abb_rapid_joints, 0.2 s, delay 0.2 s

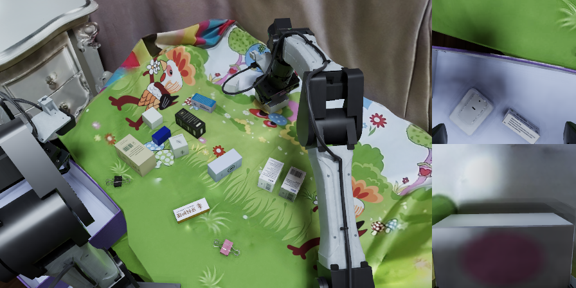R joints 7 149 133 -58 0 -25, 559 -123 26, 27 3 -96, 52 -85 11, 64. L joints 44 86 62 -51 15 71, 256 382 122, 37 -2 -93, -46 -87 -17, 76. Camera -118 17 698, 60 2 -80, 4 -100 0
T_ROB_R: MoveAbsJ [7.3,148.7,132.5,-58.1,0.0,-24.7], vmax, fine, tool0;
T_ROB_R: g_MoveTo 63.5;
T_ROB_L: MoveAbsJ [44.2,86.3,62.3,-50.8,15.5,71.4], vmax, fine, tool0;
T_ROB_L: g_MoveTo 75.9;

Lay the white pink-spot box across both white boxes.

T_ROB_R: MoveAbsJ [7.4,134.1,120.7,-53.7,-0.5,-25.9], vmax, fine, tool0;
T_ROB_R: g_MoveTo 61.4;
T_ROB_L: MoveAbsJ [40.8,86.3,63.2,-54.3,15.5,81.6], vmax, fine, tool0;
T_ROB_L: g_MoveTo 73.2;
